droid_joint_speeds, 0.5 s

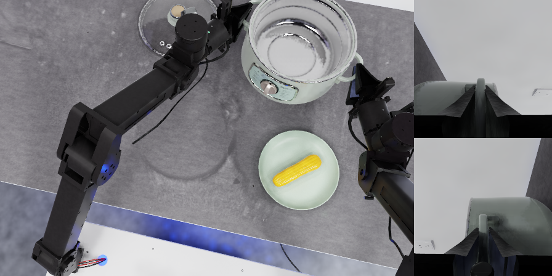R joints -1 111 54 53 -21 90, 528 -254 180, 94 33 -5, -5 -1 -100, 9. L joints -22 140 107 31 14 -90, 630 7 181, 81 -58 -4, 4 -2 100, 9. Camera 141 3 806, 26 5 -96, 20 -98 0

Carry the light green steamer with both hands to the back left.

[0.00, 0.00, 0.01, -0.01, 0.00, 0.00, 1.00, 0.00, 0.00, 0.01, 0.00, 0.00, 0.00, 1.00]
